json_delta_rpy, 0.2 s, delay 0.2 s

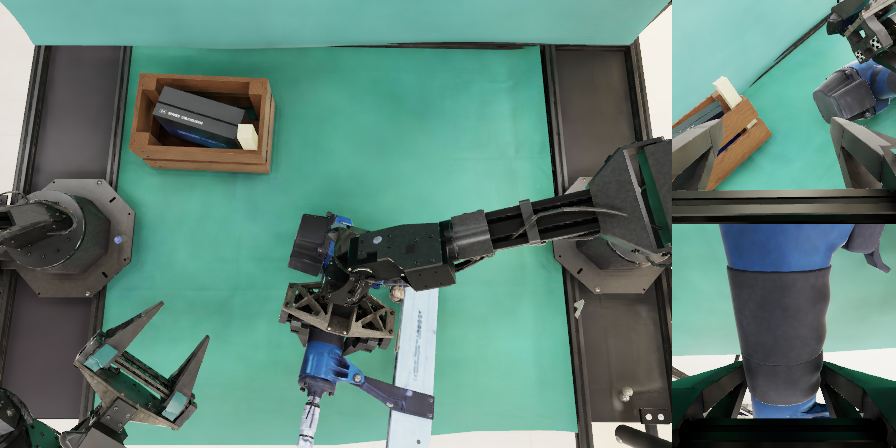R -175 31 105, -49 23 -84, -26 -96 -11, 50. L -148 216 197, 78 -63 -7, -59 -68 -43, 69. Camera -132 21 781, 20 -1 -98, -1 -100 1

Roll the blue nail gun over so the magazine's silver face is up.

{"right": {"position": {"x": 11.1, "y": -3.1, "z": 8.1}, "rotation": {"roll": 1.0, "pitch": 3.6, "yaw": -0.5}, "grip": 0.12}, "left": {"position": {"x": 0.0, "y": -19.4, "z": -6.2}, "rotation": {"roll": -2.0, "pitch": 1.3, "yaw": 1.8}}}
